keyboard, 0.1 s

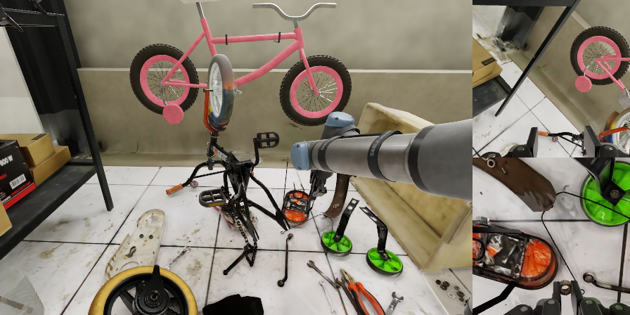R 283 530 735, -8 99 14, -6 14 -99, 14. L -384 -31 515, -18 55 82, 69 -52 50, 48. Camera 705, 0 45 89, 100 0 0

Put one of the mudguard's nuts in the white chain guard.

R> a16 r13 s13 q3 x14
